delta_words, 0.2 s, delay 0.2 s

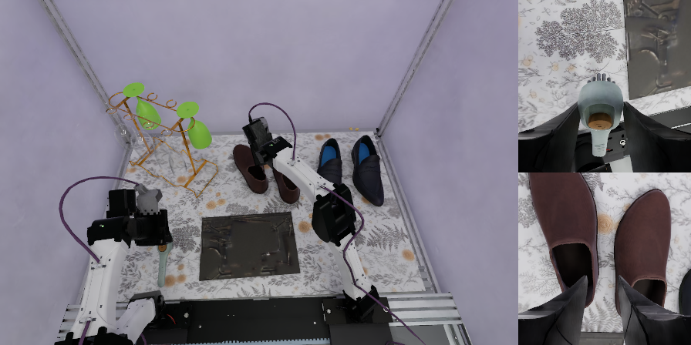R 17 816 625, -3 72 69, 97 -15 21, 31. L -299 815 315, 22 87 44, 98 -21 -6, 43. Camera 973, 0 83 56, 100 0 0

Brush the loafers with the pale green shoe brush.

R left 24 down 28 away 5 tipnear 3 ccw 6 tipright 3 close 1 L close 43
